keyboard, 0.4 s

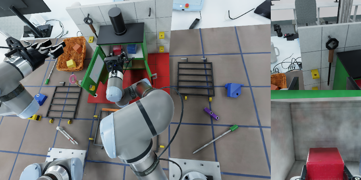R -218 683 547, -3 15 99, 100 0 3, 50. L -425 447 438, 25 43 87, 96 0 -27, 73. Camera 895, -15 91 38, 99 16 0

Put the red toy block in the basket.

R> a1 r9 s23 x40 L> d12 f5 s8 k17 e2 l8 x1
